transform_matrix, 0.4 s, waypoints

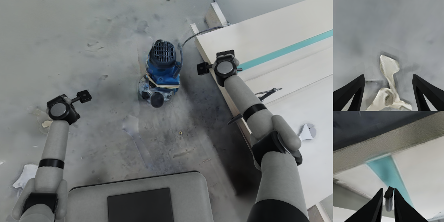R 569 -398 193, 16 -46 -87, 98 -1 18, 14. L 483 251 42, 0 0 -100, -88 -48 0, 61. Camera 182 8 978, 29 -16 -94, -13 -98 13
right matrix: 0.093 0.983 0.159 0.569 0.888 -0.009 -0.460 -0.398 -0.450 0.184 -0.874 0.193; gripper: 0.014
left matrix: 0.480 -0.877 -0.001 0.483 -0.877 -0.480 -0.002 0.251 0.002 0.002 -1.000 0.042; gripper: 0.061

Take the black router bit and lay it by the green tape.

right matrix: 0.098 0.982 0.158 0.569 0.886 -0.014 -0.464 -0.400 -0.454 0.186 -0.872 0.182; gripper: 0.000
left matrix: 0.489 -0.872 -0.011 0.484 -0.872 -0.489 -0.002 0.248 -0.003 0.010 -1.000 0.030; gripper: 0.063
